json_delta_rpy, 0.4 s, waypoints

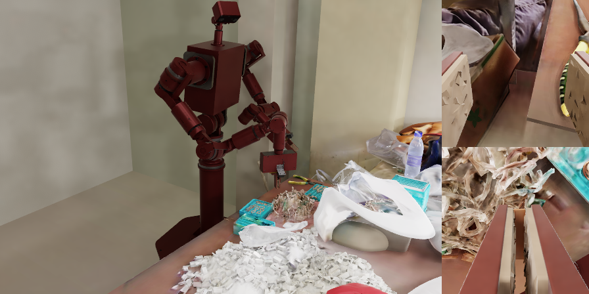R 472 -313 102, 0 2 -100, -77 -64 -1, 3. L 423 60 121, 76 3 -65, 4 -100 0, 37. Base. Head -34 57. Camera 1001 -1877 863, -42 84 -34, 89 45 0

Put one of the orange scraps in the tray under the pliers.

{"right": {"position": {"x": 8.9, "y": -141.0, "z": -23.9}, "rotation": {"roll": 0.3, "pitch": -0.4, "yaw": 8.0}, "grip": 0.00}, "left": {"position": {"x": -0.1, "y": -0.2, "z": 0.0}, "grip": 0.49}, "head": {"pan": 0.1, "tilt": 0.0}}
